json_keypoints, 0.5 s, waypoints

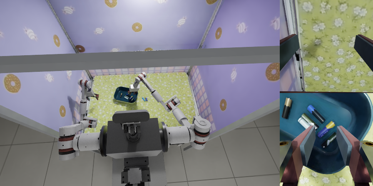R 524 19 90, 15 21 -97, 11 -98 -19, 32. L 477 399 108, 2 -2 -100, -1 -100 2, 78. Camera -162 -27 1298, 50 -3 -87, -7 -100 -1
{"right": {"points": [506.4, -5.5, 206.3, 521.4, 44.5, 95.2, 527.3, -6.0, 85.3]}, "left": {"points": [475.0, 400.6, 228.3, 476.7, 349.5, 109.1, 477.9, 447.7, 107.5]}}

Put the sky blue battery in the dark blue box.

{"right": {"points": [504.9, -93.2, 187.9, 494.3, -67.1, 68.3, 519.8, -113.4, 67.6]}}
